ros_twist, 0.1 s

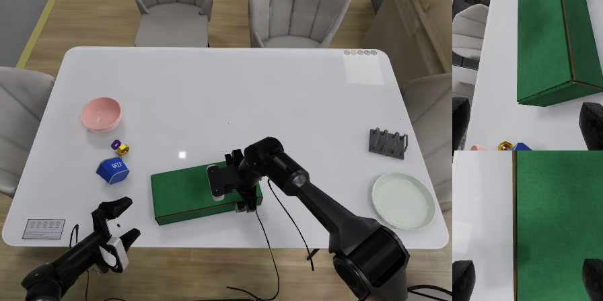R 306 -39 140, 5 23 -97, 97 21 10, 80. L 232 221 144, 73 -56 -39, -51 -5 -86, 82. Camera -3 -5 896, 49 -1 -87, -1 -100 1

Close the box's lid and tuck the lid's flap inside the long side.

right_twist: {linear: {x: -0.005, y: -0.047, z: 0.021}, angular: {x: 0.00, y: -0.04, z: -0.03}}
right_gripper: {position: 0.083}
left_twist: {linear: {x: 0.000, y: 0.000, z: 0.000}, angular: {x: 0.00, y: 0.00, z: 0.00}}
left_gripper: {position: 0.083}
